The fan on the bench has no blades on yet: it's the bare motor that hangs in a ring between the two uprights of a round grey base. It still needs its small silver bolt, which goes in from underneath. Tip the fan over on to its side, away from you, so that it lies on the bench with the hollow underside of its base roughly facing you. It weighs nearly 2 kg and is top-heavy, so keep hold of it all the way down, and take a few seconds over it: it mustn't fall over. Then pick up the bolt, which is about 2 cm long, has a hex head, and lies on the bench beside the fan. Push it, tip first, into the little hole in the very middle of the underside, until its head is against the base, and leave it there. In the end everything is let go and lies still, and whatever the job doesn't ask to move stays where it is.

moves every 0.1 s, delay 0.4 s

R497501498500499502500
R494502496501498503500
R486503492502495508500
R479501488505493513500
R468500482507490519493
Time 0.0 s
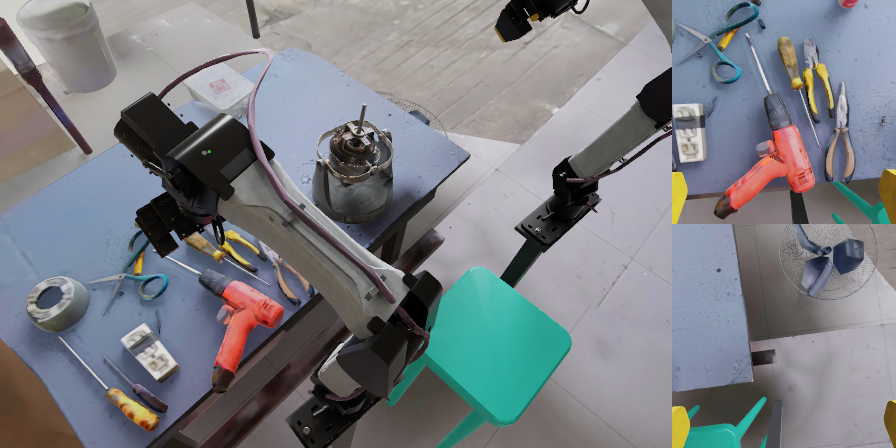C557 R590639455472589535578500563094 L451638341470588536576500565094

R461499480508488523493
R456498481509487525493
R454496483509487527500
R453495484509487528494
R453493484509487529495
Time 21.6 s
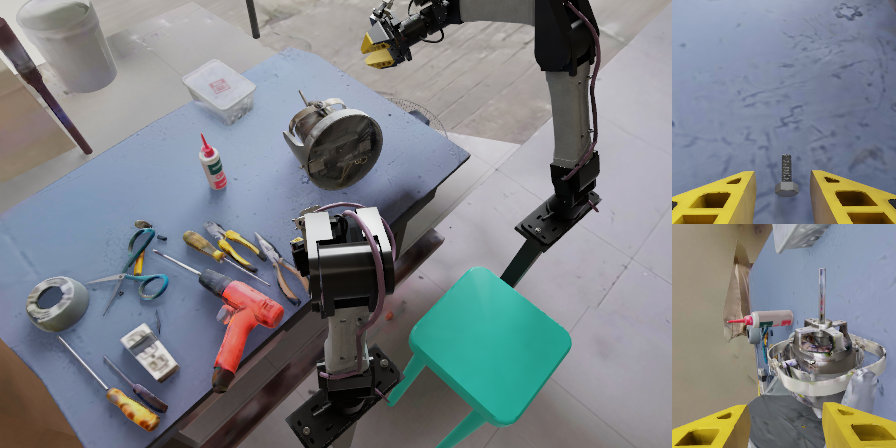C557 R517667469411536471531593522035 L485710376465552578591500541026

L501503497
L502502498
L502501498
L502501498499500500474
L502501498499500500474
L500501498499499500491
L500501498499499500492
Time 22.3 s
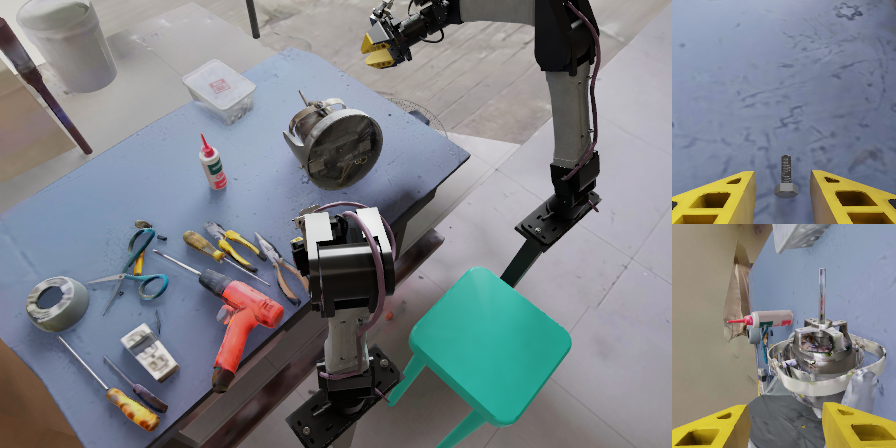C557 R517667469411536471531593522035 L485710376466552578592500540018

L500501498499499500492
L500501498
L500501498
L500501498
hold
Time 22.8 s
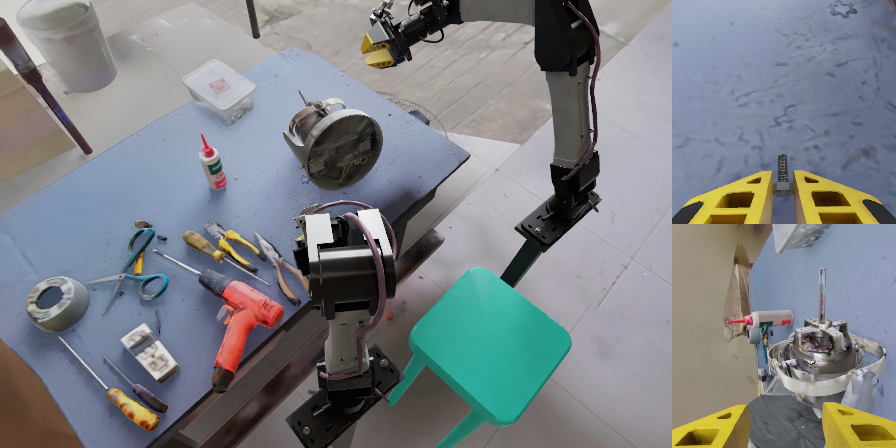C557 R517667469411536471531593522035 L486710376466553578592500540009

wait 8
L499495499
L499489499
L502477510
L504465523502498501492
L507458540505497501492
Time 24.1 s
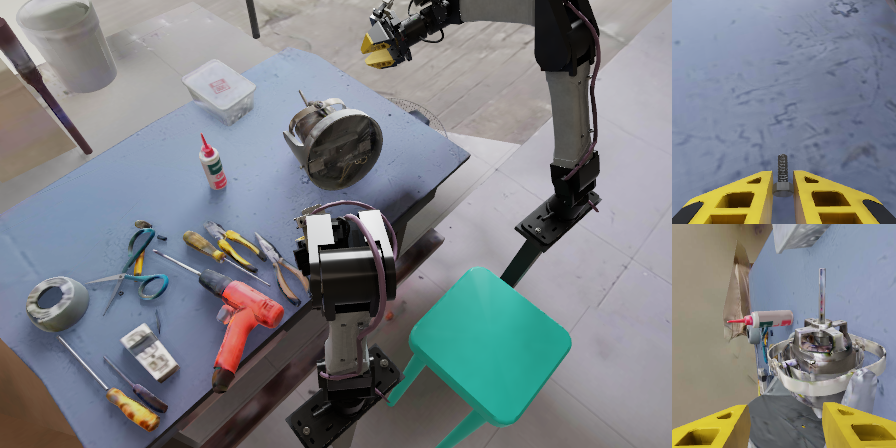C557 R517667469411536471531593522035 L486710375466554577592500540009

L508457548507495501492
L507462547506494501492
L503472534505494501492
L507474532505494500492
L513472533506493500492
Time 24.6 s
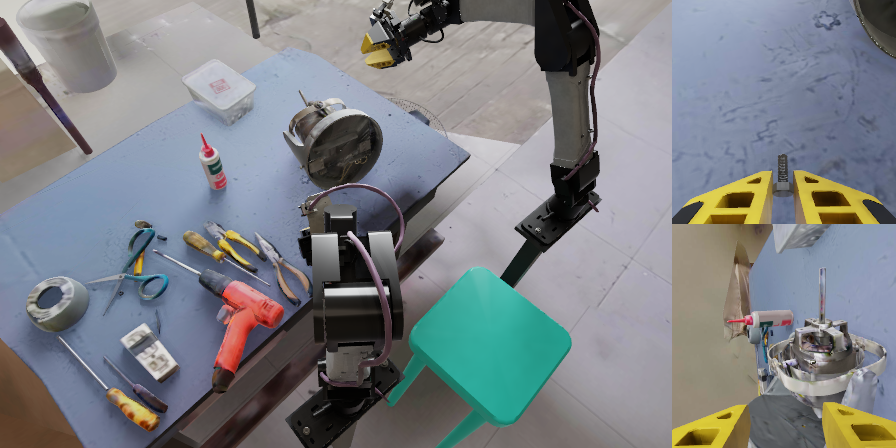C557 R517667469411536471531593522035 L490701383466557575592501540009

L518468538507494500492
L522465539509494500492
L522468534508493500492
L518474528507494500492
L515475526508494500492
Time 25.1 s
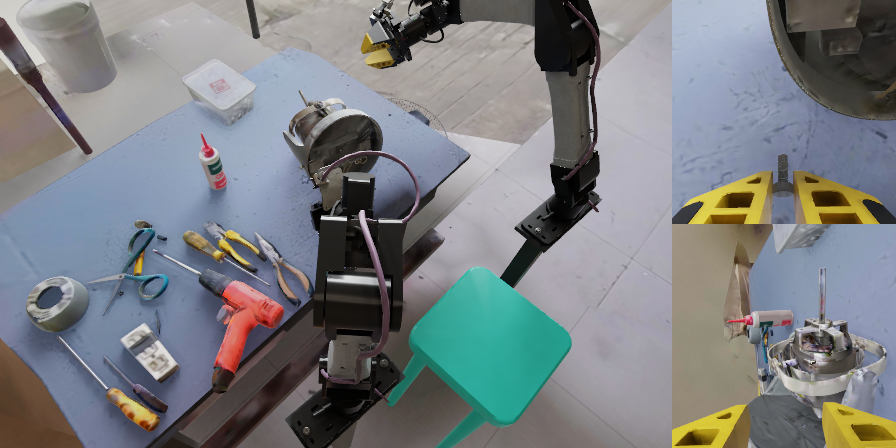C557 R517667469411536471531593522035 L496697392464559573591503542010

L511477523508494500492
L511476523508495500492
L510476523509496500492
L508476522509496499492
L507477521509496499492
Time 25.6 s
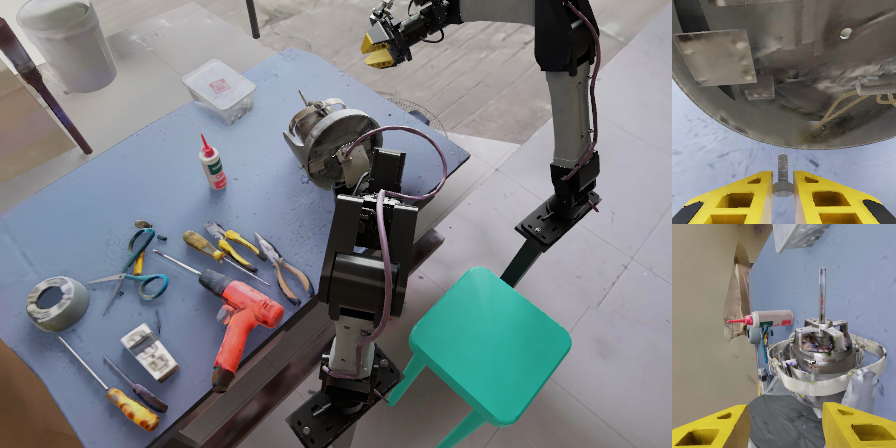C557 R517667469411536471531593522035 L506693399461559571589505545010

L507478521509496499492
L508477521510497499492
L506478520510497499492
L506478520510497499492
L506478520510497499492
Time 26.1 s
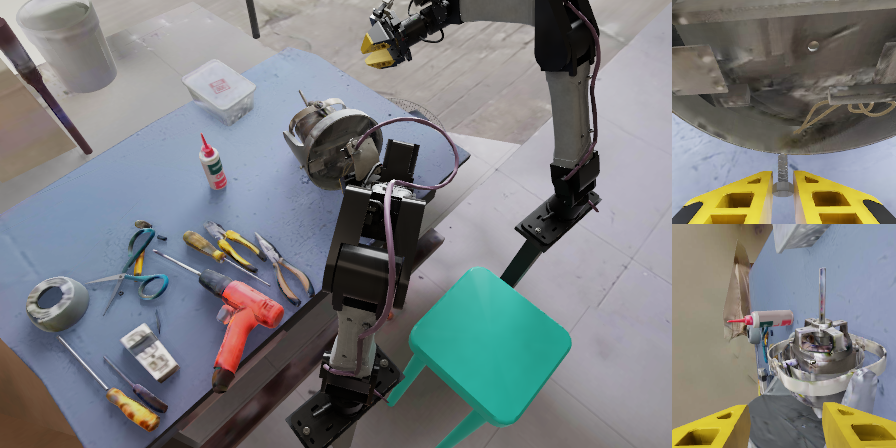C557 R517667469411536471531593522035 L509691401460559570588505546010

L505478520510497499492
L503479518510498498492
L502479518510498498492
L501480517510498498492
L501480517510498498492
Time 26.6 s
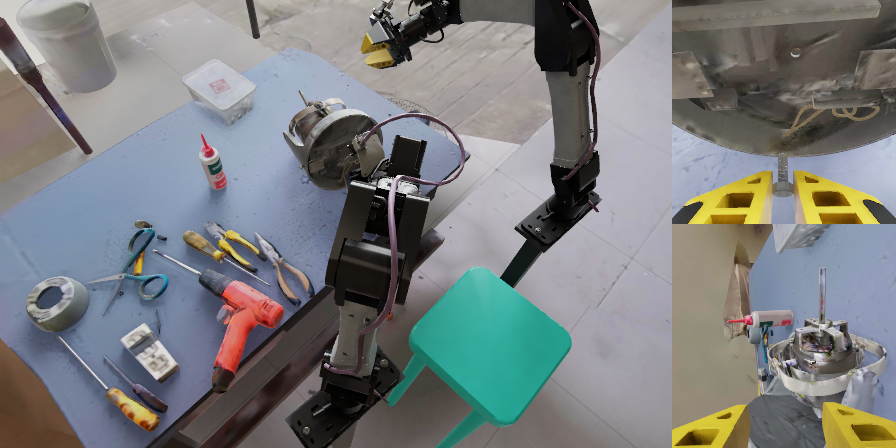C557 R517667469411536471531593522035 L511690403459559570588506547010

L501481516509498499492
L500486512508498499492
L500491508505499499492
L500496504
L500499502
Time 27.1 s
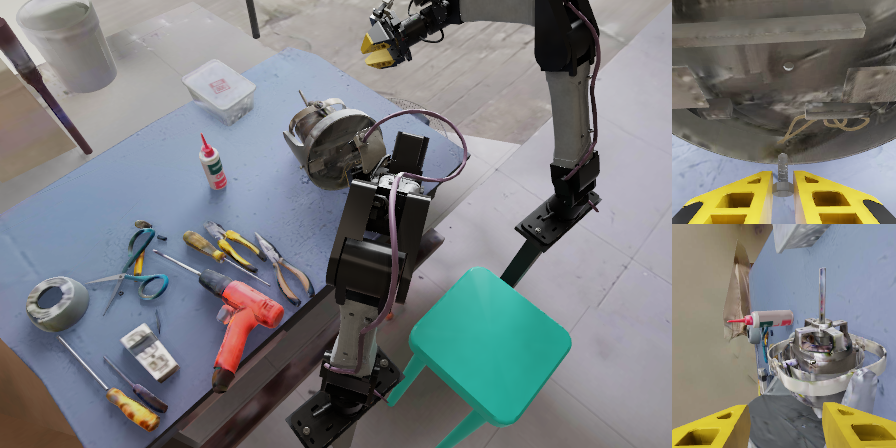C557 R517667469411536471531593522035 L511687406458556572587503548010

hold
hold
hold
hold
L497501503
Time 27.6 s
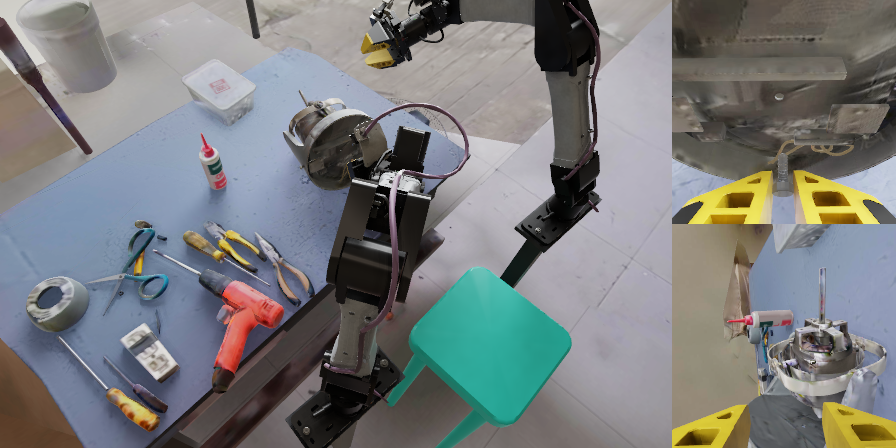C557 R517667469411536471531593522035 L512685407458553574587501549010

L495502507501500501492
L492502512
L490503514
L490501513
L493500512501503501492
L496500510501503501492
L497501510501503501492
L497501509500503500492
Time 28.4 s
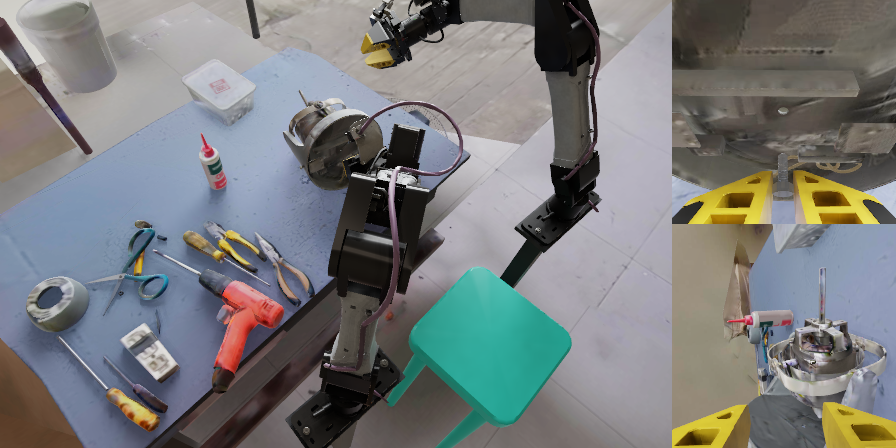C557 R517667469411536471531593522035 L508686411456552573586500551010

L498500507500503500492
L498500507500503500492
L499501507500503500492
L499502505499503500492
L500501503499503500492
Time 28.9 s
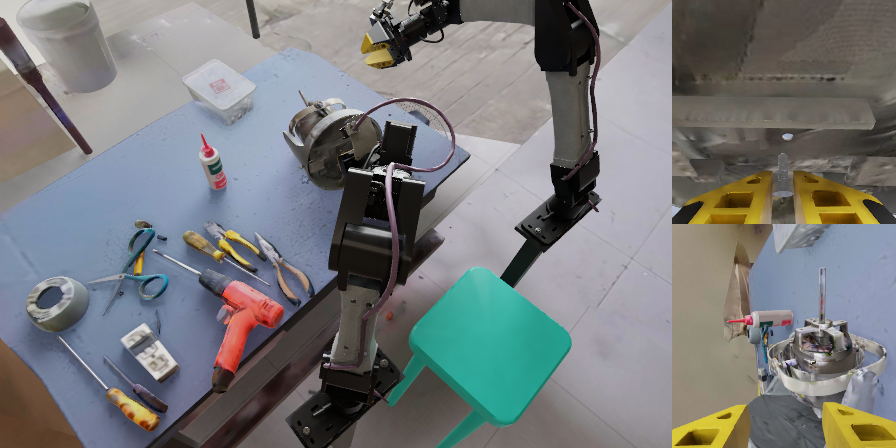C557 R517667469411536471531593522035 L506687414456551574586500551010

L501501502499503500492
L501500502
L501500502
hold
hold
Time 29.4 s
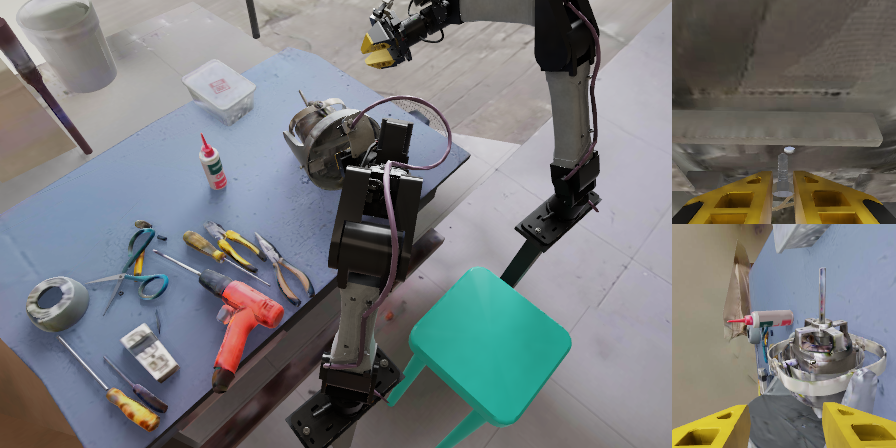C557 R517667469411536471531593522035 L506687415456550575586500551010

hold
hold
hold
hold
L499500502
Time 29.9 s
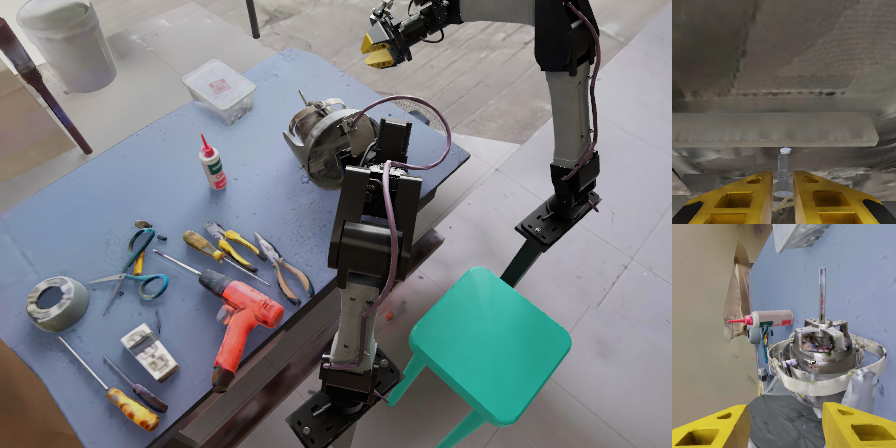C557 R517667469411536471531593522035 L506687415458551575587500548010

L499501504
L499502504
L499503502
L500503500
L500503500
L500503500
L500503500
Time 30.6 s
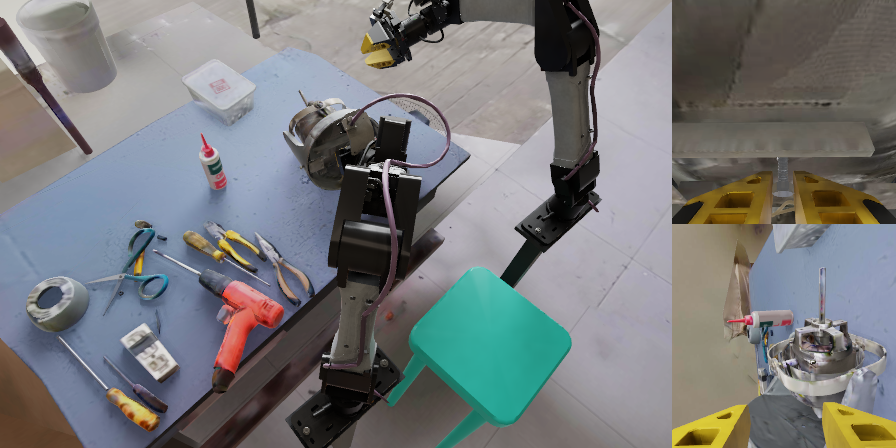C557 R517667469411536471531593522035 L506686416458550576587500548010

L500503500
L500503500
L500503500
L498503502
L496502503
L496503504
L494502505
L494500506
L496500505
L497499502
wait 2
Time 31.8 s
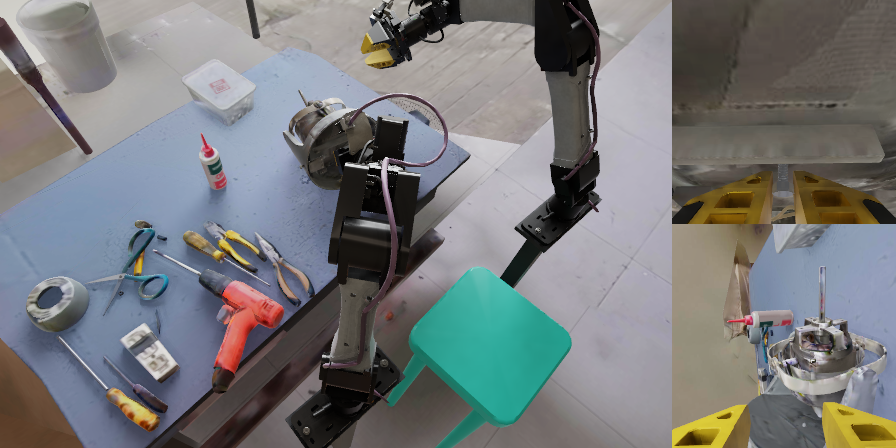C557 R517667469411536471531593522035 L505688418459551575588500548010

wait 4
L499499499500499501514
L499499499500500501508
L499499499500500501505
hold
hold
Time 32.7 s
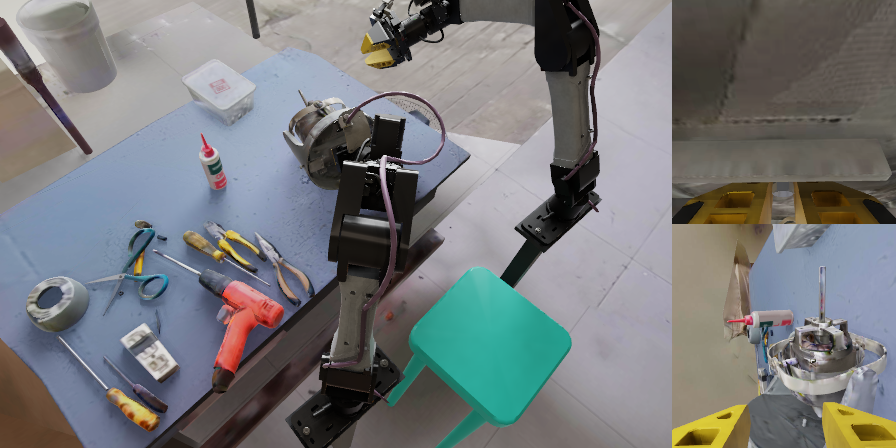C557 R517667469411536471531593522035 L504688419459551575588500548011

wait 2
L502499494
L504498490
L506500485
L507502481
L509504483
L510505486
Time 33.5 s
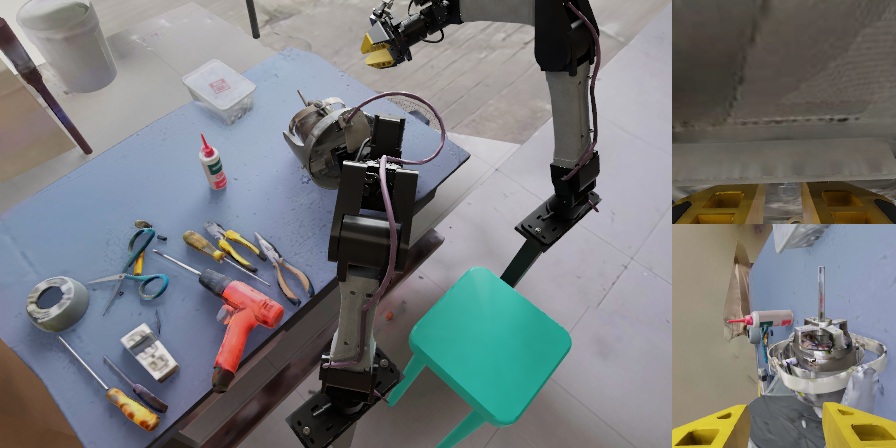C557 R517667469411536471531593522035 L504688418458551575588501548017

L510504490502499499500
L507501493503498498500
L505498496503498498484
L503496497503498498484
L503497497502499499500
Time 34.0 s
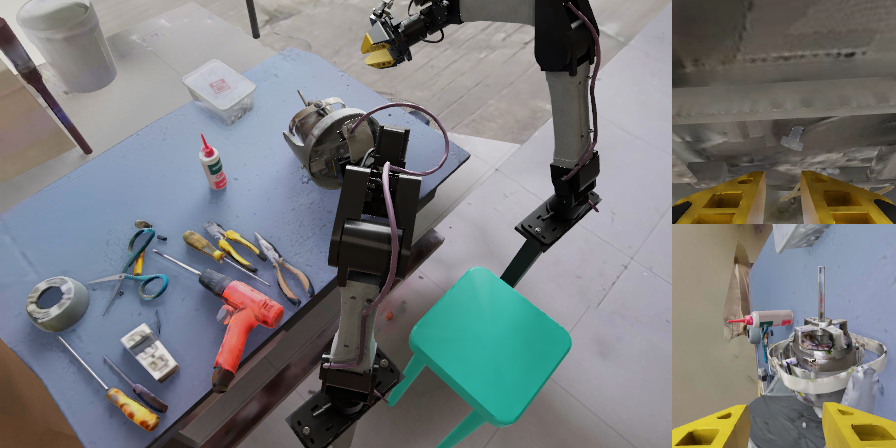C557 R517667469411536471531593522035 L506691413458552574588503547017

L503497497
L503497497
L503498497
L500498500
L497499504
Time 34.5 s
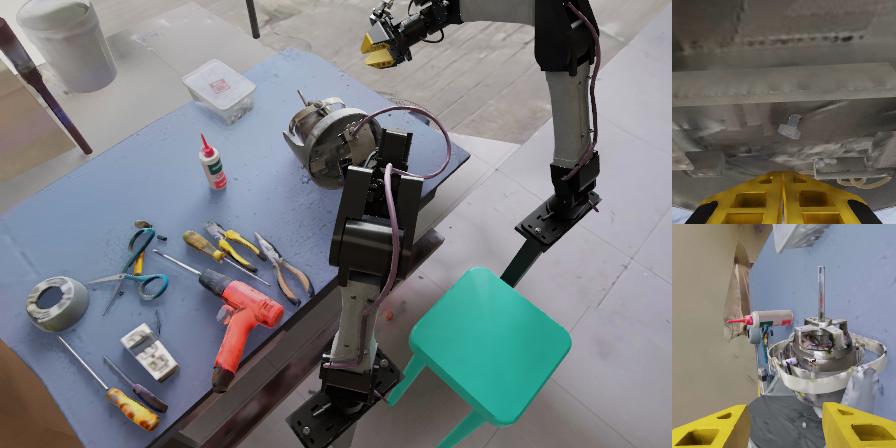C557 R517667469411536471531593522035 L506691413457551575588502548000

L495500505
L494501507
L495502508
L495502508
L496503507
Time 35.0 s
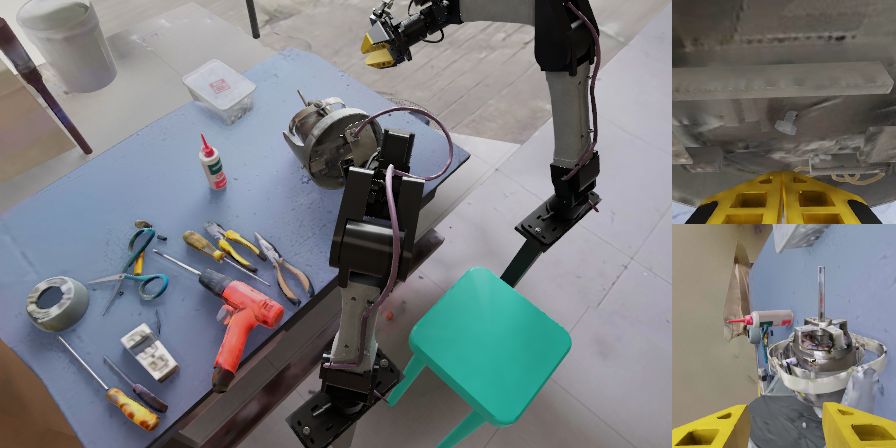C557 R517667469411536471531593522035 L507690413458550575587501549000

L498503507
L499503507
L499503507
L499503507
L499504505
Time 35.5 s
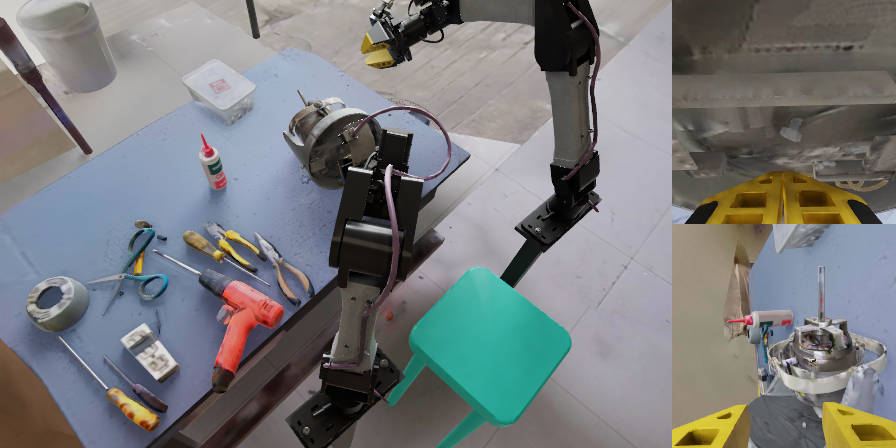C557 R517667469411536471531593522035 L506690413457550575587500549000

L500506503
L501505501
L501502501
hold
hold
hold
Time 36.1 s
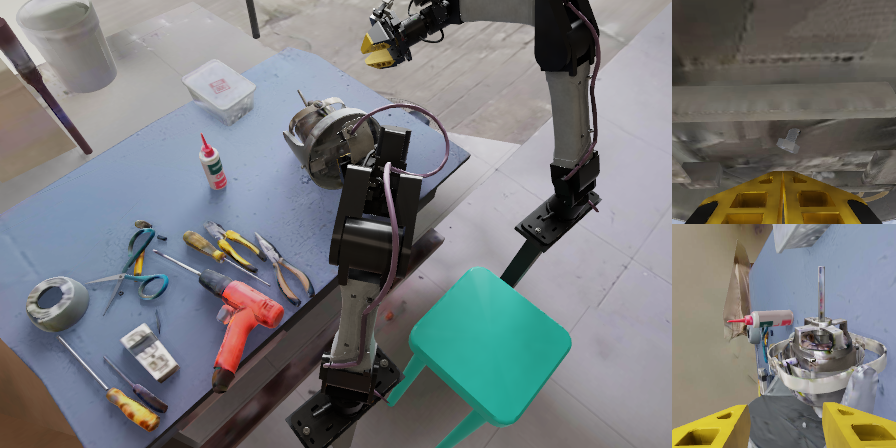C557 R517667469411536471531593522035 L506691415458550575587501549000

hold
L500500501
L500500504
L499499506
L498499505
L497499504
L497499503
L496500503
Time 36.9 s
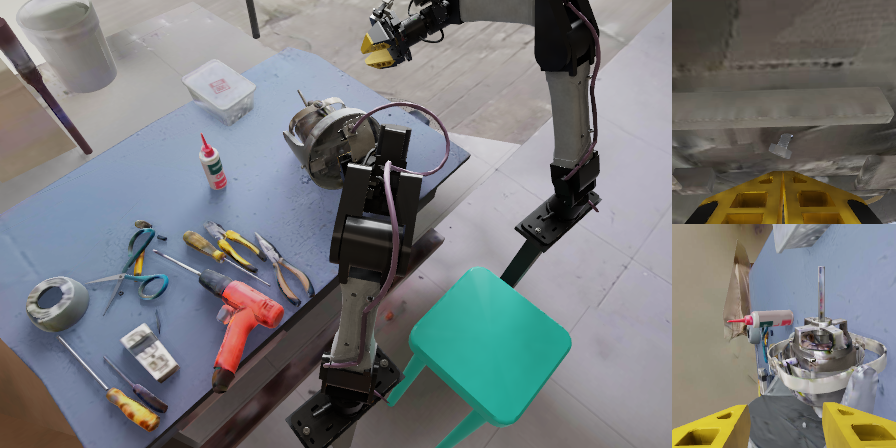C557 R517667469411536471531593522035 L506690417458550576588500548000

L495501503
L497503501
L500504500
L499504500
L499503500
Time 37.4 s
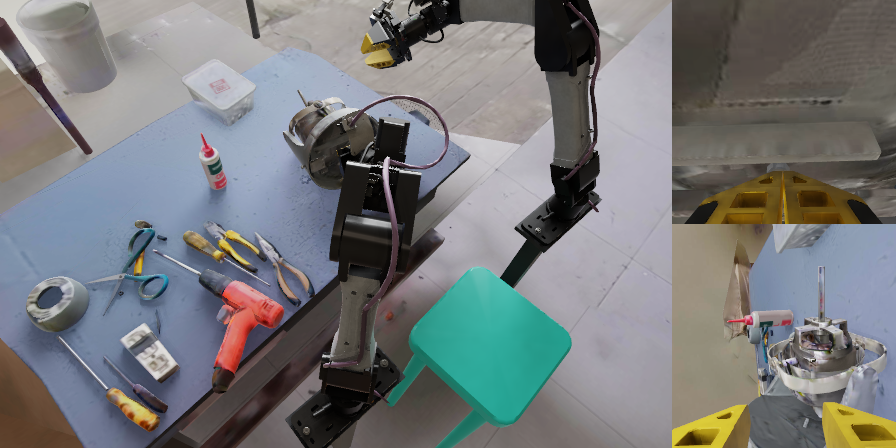C557 R517667469411536471531593522035 L505688419458550576588500548000

L499503500
L499503500
L500503500
L500503500
L502500496
L504497492
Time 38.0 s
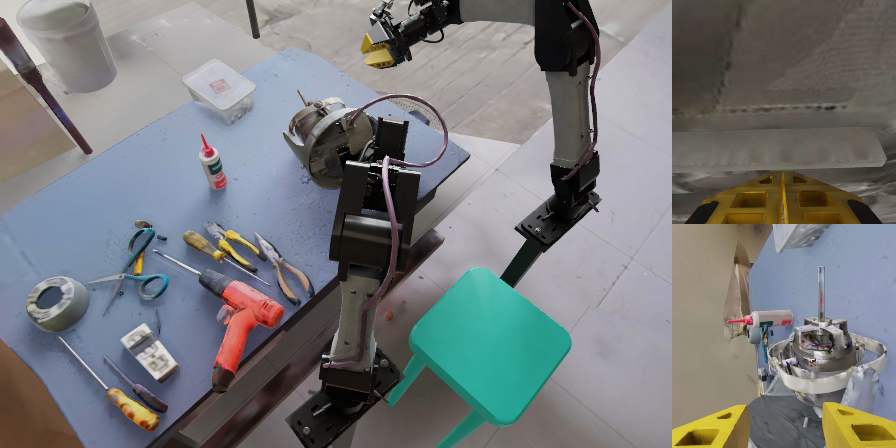C557 R517667469411536471531593522035 L505688419458550576588500548000

L510490481500500500514
L516483471500499500506
L518476464500499500523
L519470464502498499518
L512474468502497499527
L507483470501496500515
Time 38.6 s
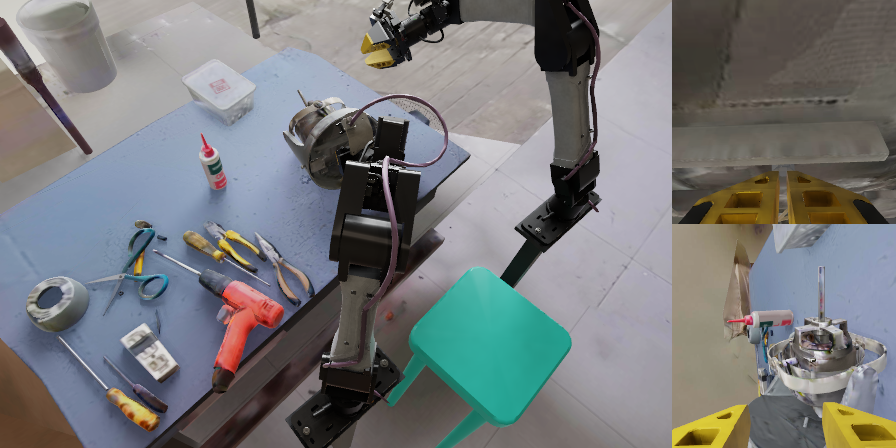C557 R517667469411536471531593522035 L506689416458552575588502548009

L502491475500496501512
L501494478499497501505
L499495483500497501500
L498494487
L499494489
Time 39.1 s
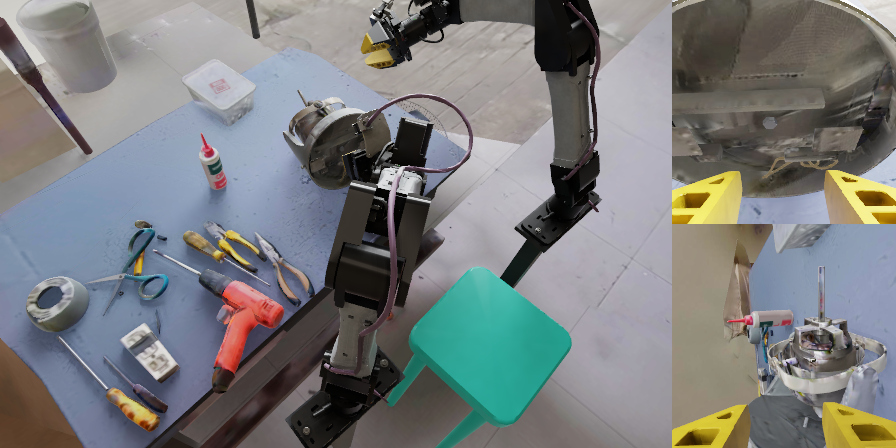C557 R517667469411536471531593522035 L513680408460551576588501547044

L499494489
L500494489
L500494490
L499494492
L498496496
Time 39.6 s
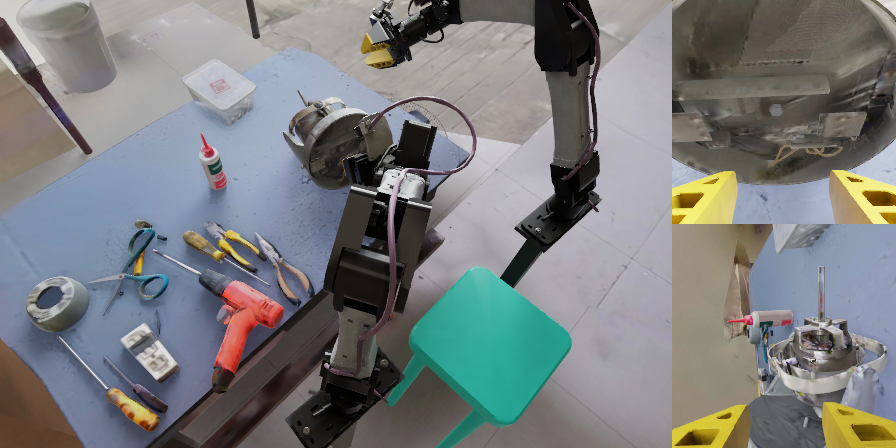C557 R517667469411536471531593522035 L513680406459552575588502548045

L498499497
hold
hold
hold
hold
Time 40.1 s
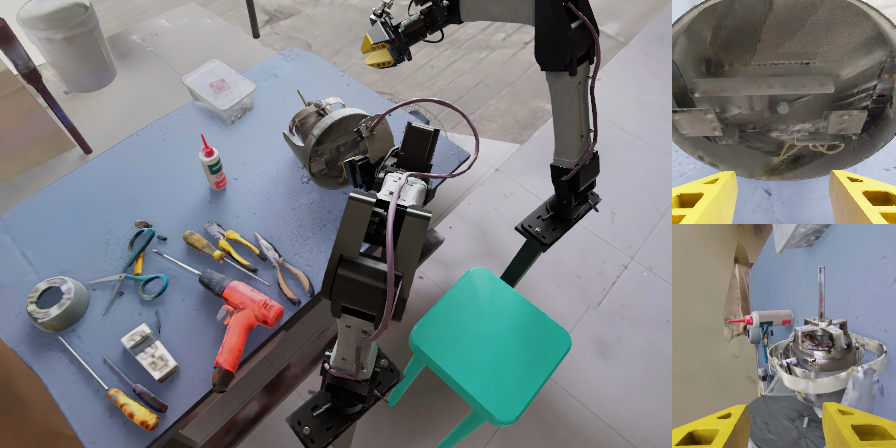C557 R517667469411536471531593522035 L513678404457550575587501549045

hold
hold
hold
hold
hold
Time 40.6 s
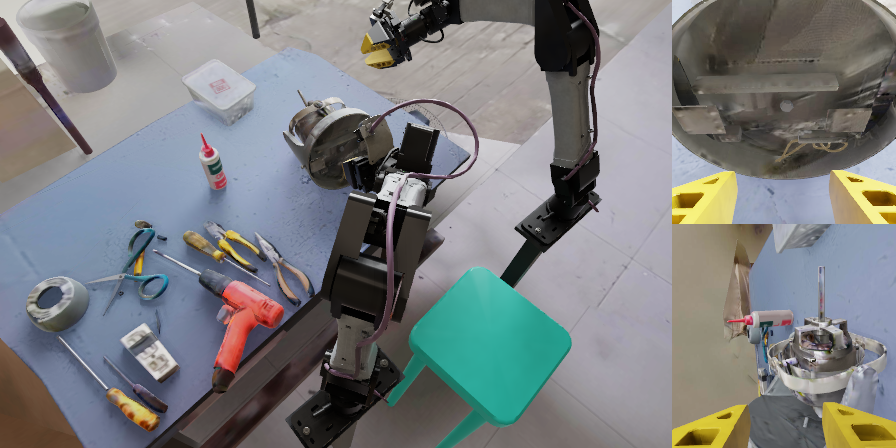C557 R517667469411536471531593522035 L513678404457550575587501549045

hold
hold
hold
hold
hold
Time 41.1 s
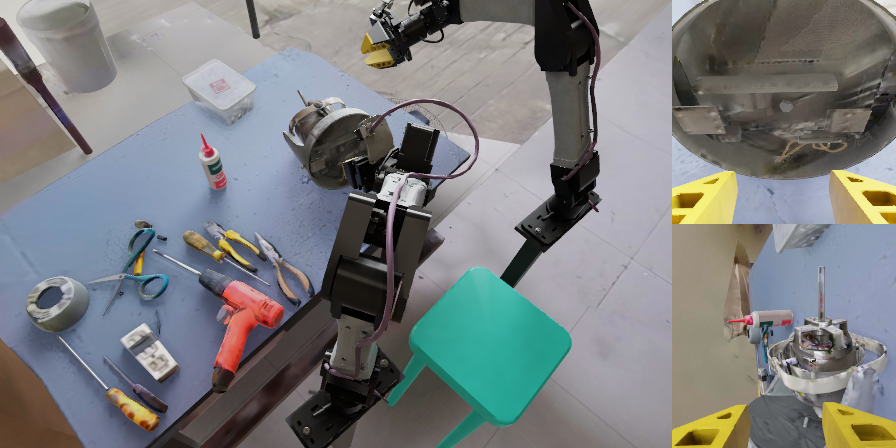C557 R517667469411536471531593522035 L513678404457550575587501549045

hold
hold
hold
hold
hold
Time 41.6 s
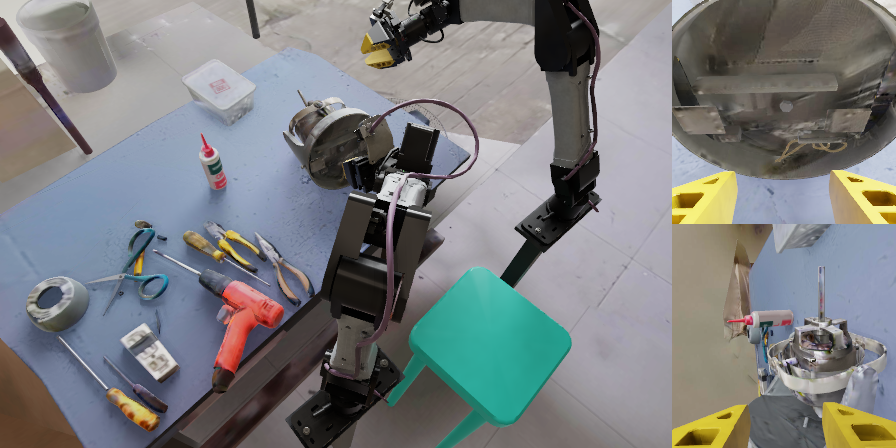C557 R517667469411536471531593522035 L513678404457550575587501549045

done
